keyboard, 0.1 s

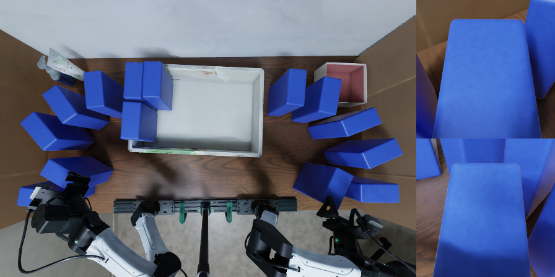R 470 602 -203, 37 53 76, 89 2 -45, 93. L -514 613 -134, -74 53 41, 48 0 88, 93. Camera 867, 0 100 6, 100 0 0

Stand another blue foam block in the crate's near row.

L> f13
